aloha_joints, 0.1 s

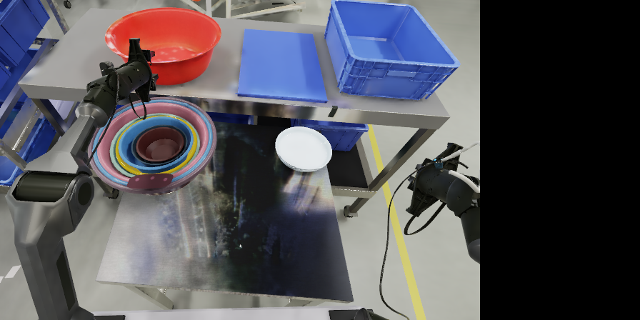R joints -24 65 -55 -1 38 98, 301 -436 229, 65 -30 -69, 58 -38 72, 18. L joints -3 123 -115 -25 17 -68, 646 237 268, 93 -17 -32, -33 0 -94, 51. Camera -14 8 701, 60 -4 -80, -1 -100 4
[-0.057, 2.152, -2.014, -0.441, 0.291, -1.187, 0.60, -0.411, 1.133, -0.966, -0.025, 0.670, 1.708, 0.21]

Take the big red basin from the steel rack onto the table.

[-0.054, 2.281, -2.219, -0.351, 0.370, -1.284, 0.61, -0.411, 1.133, -0.966, -0.025, 0.670, 1.708, 0.21]
